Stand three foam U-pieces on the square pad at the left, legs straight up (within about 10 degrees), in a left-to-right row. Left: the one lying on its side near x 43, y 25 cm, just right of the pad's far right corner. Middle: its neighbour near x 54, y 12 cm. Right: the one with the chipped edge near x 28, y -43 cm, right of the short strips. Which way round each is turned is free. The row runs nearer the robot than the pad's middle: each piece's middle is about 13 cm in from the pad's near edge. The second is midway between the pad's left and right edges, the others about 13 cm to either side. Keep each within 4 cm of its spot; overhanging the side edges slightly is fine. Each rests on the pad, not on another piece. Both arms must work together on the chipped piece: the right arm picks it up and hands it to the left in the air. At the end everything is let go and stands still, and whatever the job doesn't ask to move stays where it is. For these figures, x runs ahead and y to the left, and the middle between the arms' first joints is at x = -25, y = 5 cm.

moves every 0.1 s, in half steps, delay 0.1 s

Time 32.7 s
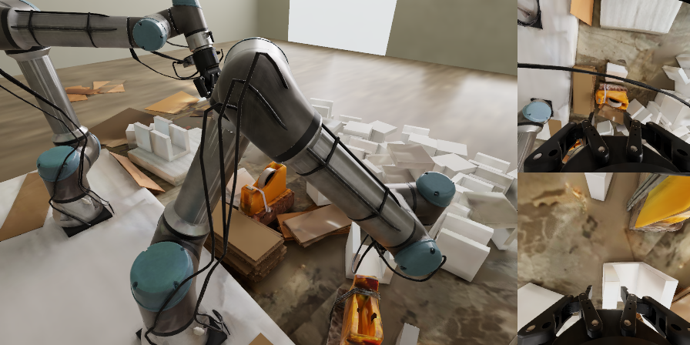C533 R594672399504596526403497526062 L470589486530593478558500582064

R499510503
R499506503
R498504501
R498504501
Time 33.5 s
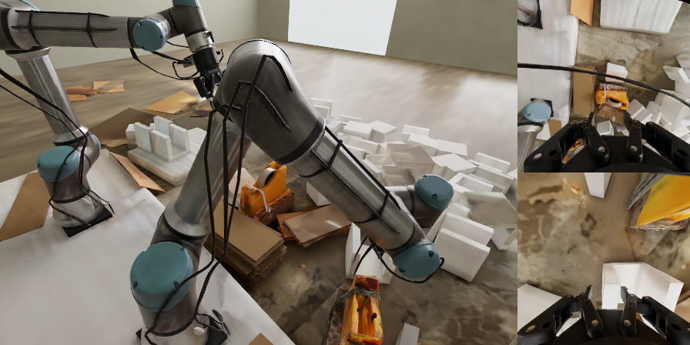C533 R594673399503596526403496526062 L470589486530593478558500582064

hold
R500498500500500500460
R500498500500500500460
R500498500500500500460
hold
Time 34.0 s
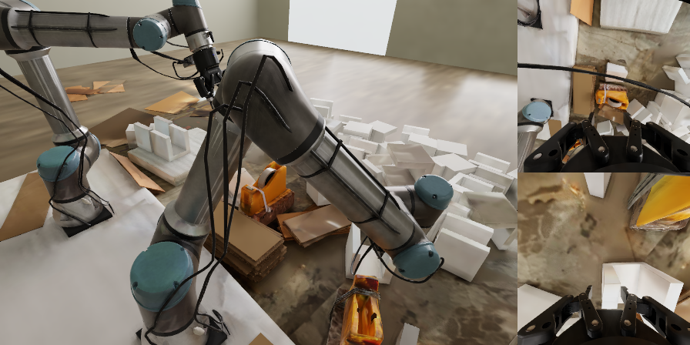C533 R594673399503596526403496526049 L470589486530593478558500582064

R500498500500500500460
R500498500500500500465
R502498499500500500476
R502498499500500500476
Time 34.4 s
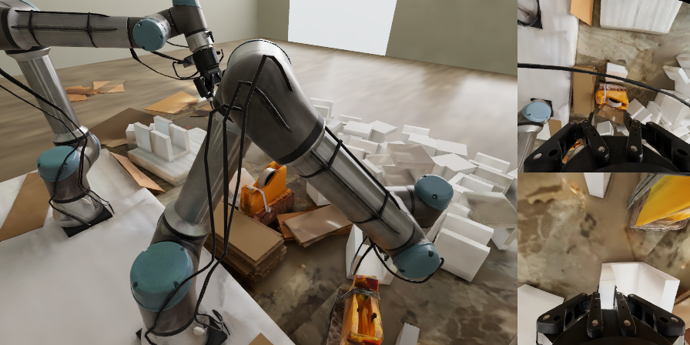C533 R594673399503596526403496526022 L470589486530593478558500582064

R503480501500500500477
R503462501
R501426502
R498394504
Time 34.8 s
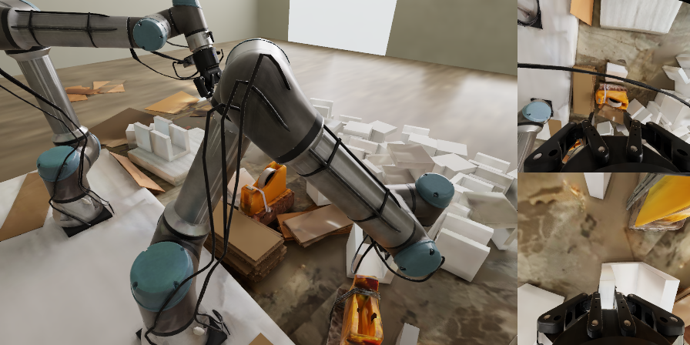C533 R594670399503596526403496526022 L470589486530593478558500582064

R489364509
R483344515
R480348517
R478358518
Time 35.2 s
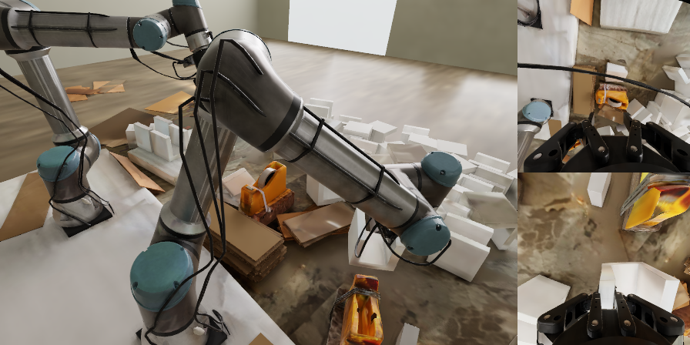C533 R593654400503596526403496526022 L470589486530593478558500582064

R482386516
R484408512
R489440509
R494462506
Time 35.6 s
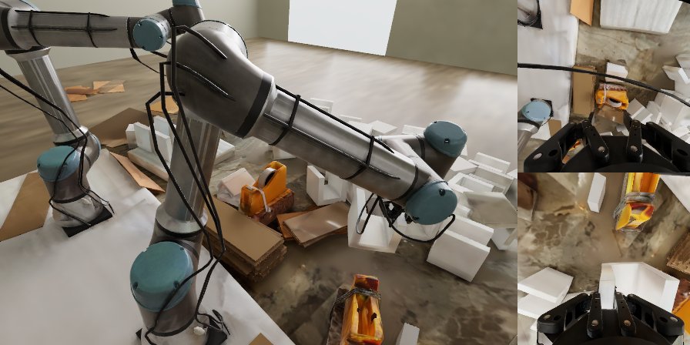C533 R590640402503596526403496526022 L470589486530593478558500582064

R497480502
R498490501
R500496500
hold
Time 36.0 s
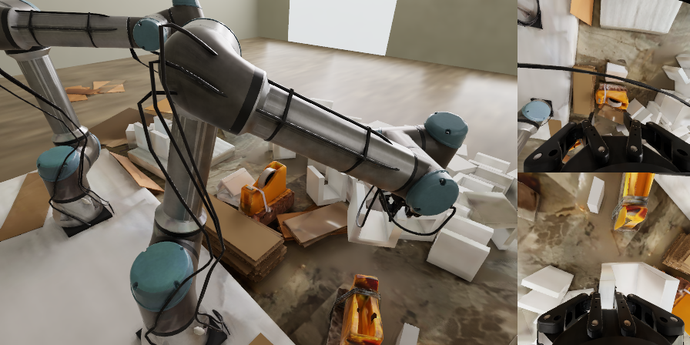C533 R590638402503596526403496526022 L470589486530593478558500582064

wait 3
R488494512500496500490
R476486526499490498490
R450468552499480498490
R428454574497472499490
R402438600497462499490
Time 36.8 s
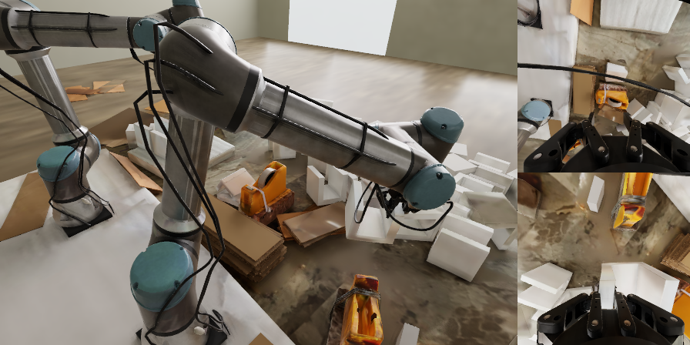C533 R587635406502596526402497521022 L470589486530593478558500582064

R383426619497454499490
R370420633497450499490
R363414640496446498490
R357416646496444498490
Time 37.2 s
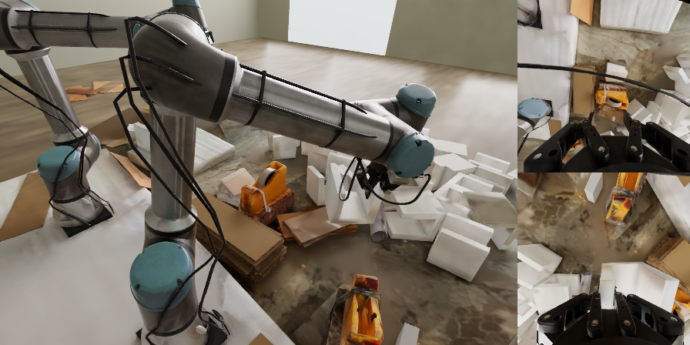C533 R573626421498597525400497502022 L470589486530593478558500582064

R354418648496442498490
R350426650498442497490
R350432653498440497490
R348440654498440497490
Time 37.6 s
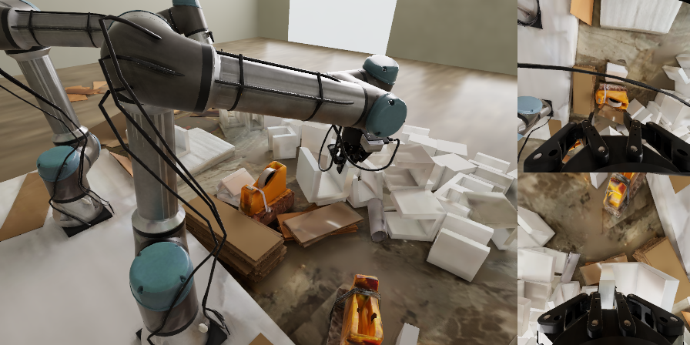C533 R555617439493597523402498478022 L470589486530593478558500582064

R346448655498440497490
R346458658498440497490
R346468658499438498490
R344482659497438499490
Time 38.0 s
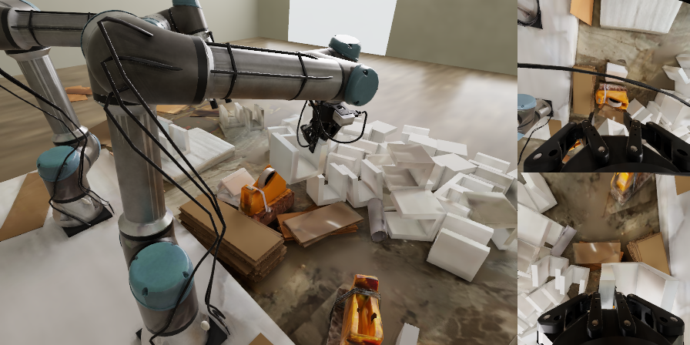C533 R537610458490597520411500455022 L470589486530593478558500582064

R344490659497438499490
R348498654496440498490
R353502651498442497490
R369504634498448497490
